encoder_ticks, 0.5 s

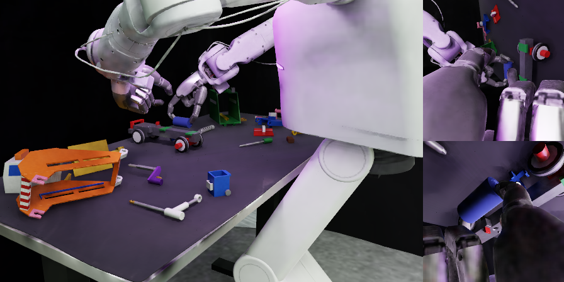R joints 90 -28 -23 71 -81 4 -19, 560 -88 71, 1 17 -99, -100 -1 -1, 56, tips -45 -62 203, -44 -130 201, -18 -75 99, 1 -78 91, 19 -87 80. L joints 80 -63 1 90 -37 32 -16, 433 157 182, -39 -81 -45, 74 1 -67, 28, tips -43 78 197, -42 113 197, -17 75 101, 3 76 93, 21 82 84. Camera -227 922 338, 54 -80 -26, -83 -56 0
3067,1734,1786,2854,1125,2095,1828,56,-45,-62,203,-44,-130,201,-18,-75,99,1,-78,91,19,-87,80,2960,1329,2056,3071,1633,2417,1870,28,-43,78,197,-42,113,197,-17,75,101,3,76,93,21,82,84

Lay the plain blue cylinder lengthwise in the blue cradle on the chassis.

3054,1723,1799,2881,1133,2060,1829,14,-45,-62,203,-43,-129,201,-18,-75,99,1,-78,91,19,-87,80,2960,1329,2056,3071,1633,2417,1870,30,-43,78,196,-42,113,197,-17,75,101,3,76,93,21,82,84
